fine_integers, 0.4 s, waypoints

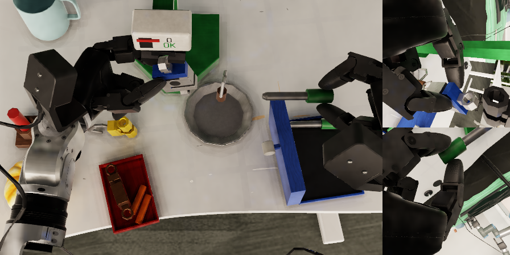R 271 -153 234, 50 53 -69, 86 -21 47, 16, tips 4 72 129, 2 96 125, -44 44 62. L 342 44 227, -21 -98 0, -98 21 0, 17, tips 17 -70 128, 17 -90 131, -33 -36 59. Camera 65 55 777, 34 -6 -94, -18 -98 0
27139,-15318,23412,-20693,-19486,-12252,1571,409,7223,12911,229,9632,12480,-4359,4438,6213,34180,4372,22701,10541,-12998,10525,1663,1742,-6996,12800,1660,-9028,13102,-3275,-3633,5889

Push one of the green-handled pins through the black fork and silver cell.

31623,-9107,27108,-20350,-20257,-14289,0,409,7222,12911,227,9639,12483,-4359,4439,6204,34174,4346,22700,10539,-13008,10529,0,1742,-7002,12797,1659,-9035,13105,-3275,-3633,5888
